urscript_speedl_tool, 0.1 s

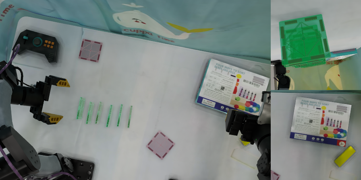R 309 784 -1, 9 89 46, 99 -2 -17, 93. L -228 987 49, 74 67 -9, 22 -12 97, 92. Camera 1087, 1 100 9, 100 -1 0

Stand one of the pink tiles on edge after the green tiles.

speedl(in_tool([0.000, 0.000, 0.000, 0.00, 0.00, 0.00]), a=5) # right
rq_move(0) # right
speedl(in_tool([-0.009, 0.045, -0.023, 0.08, 0.39, 0.57]), a=5) # left
rq_move(1) # left
